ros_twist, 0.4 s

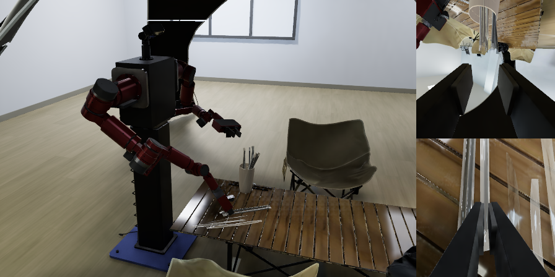R 508 -154 17, 40 29 -87, 60 -80 1, 4. L 425 218 286, 75 -63 -21, 61 78 -16, 31. Camera 952 -1674 976, -32 88 -34, 94 34 0

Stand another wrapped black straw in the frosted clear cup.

right_twist: {linear: {x: -0.004, y: 0.001, z: 0.055}, angular: {x: 0.04, y: 0.05, z: -0.04}}
right_gripper: {position: 0.003}
left_twist: {linear: {x: 0.000, y: 0.000, z: 0.000}, angular: {x: 0.00, y: 0.00, z: 0.00}}
left_gripper: {position: 0.029}
